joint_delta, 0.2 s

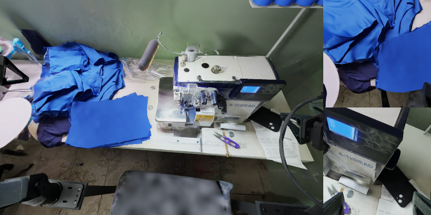R joints 28 46 54 -47 13 -4, 244 -314 266, 77 15 -62, 34 -92 20, 71. L joints 14 77 98 -85 5 12, 268 451 318, 45 2 -89, 2 -100 -2, 98. Camera 56 6 575, 50 7 -86, 9 -100 -3

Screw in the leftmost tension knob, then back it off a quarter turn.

R640473430584662531493
